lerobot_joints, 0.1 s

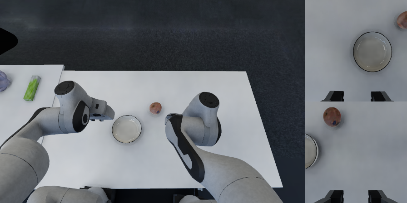R joints 7 -29 3 -159 12 131 47, 349 -169 283, 0 12 -99, 1 -99 -12, 28. L joints -3 -29 5 -159 -7 131 51, 356 245 281, 1 -13 -99, 0 -99 13, 30. Camera 55 -31 1070, 47 2 -88, 8 -100 2
{"right_j1.pos": 7.0, "right_j2.pos": -28.6, "right_j3.pos": 3.4, "right_j4.pos": -159.2, "right_j5.pos": 11.7, "right_j6.pos": 131.1, "right_j7.pos": 47.3, "right_grip.pos": 36, "left_j1.pos": -2.5, "left_j2.pos": -28.5, "left_j3.pos": 4.8, "left_j4.pos": -159.2, "left_j5.pos": -6.9, "left_j6.pos": 130.8, "left_j7.pos": 51.4, "left_grip.pos": 38}

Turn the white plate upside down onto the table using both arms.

{"right_j1.pos": 10.0, "right_j2.pos": -23.4, "right_j3.pos": 3.8, "right_j4.pos": -158.6, "right_j5.pos": 16.3, "right_j6.pos": 136.4, "right_j7.pos": 46.8, "right_grip.pos": 39, "left_j1.pos": -4.0, "left_j2.pos": -23.7, "left_j3.pos": 7.3, "left_j4.pos": -159.2, "left_j5.pos": -10.4, "left_j6.pos": 135.2, "left_j7.pos": 55.1, "left_grip.pos": 38}
